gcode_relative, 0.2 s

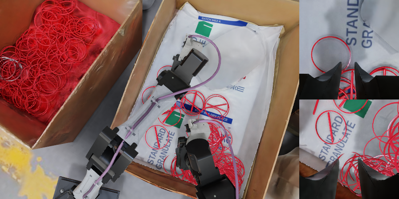R 236 -50 277, 47 34 -82, 31 -93 -20, 31. L 494 5 227, 56 -6 -83, -10 -99 0, 22. Camera 231 57 1097, 17 4 -98, 23 -97 0

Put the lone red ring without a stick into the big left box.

T1 G91 G1 X0.0 Y0.0 Z0.0 A0.0 B0.0 C0.0 S29.6
T2 G91 G1 X0.0 Y0.0 Z0.0 A0.0 B0.0 C0.0 S23.2
